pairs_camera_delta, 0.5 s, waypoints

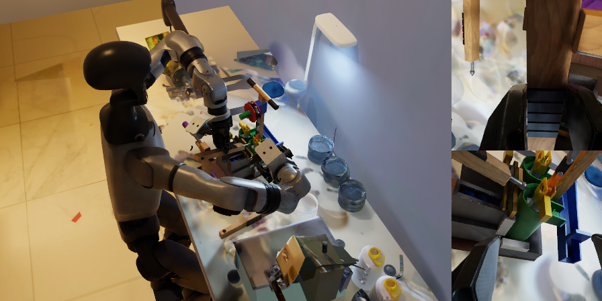R 111 13 1153, -27 -34 90, 77 -63 -1, 59. L -8 -4 1184, 11 86 50, -59 -35 73, 22. Camera 1028, 0 -67 -75

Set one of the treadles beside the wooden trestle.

R: position x=+0 y=+0 z=+0 rotation rx=+0.0 ry=+0.0 rz=-0.1 grip=+1 | L: position x=+6 y=-3 z=-3 rotation rx=+0.4 ry=+1.2 rz=-1.0 grip=-22
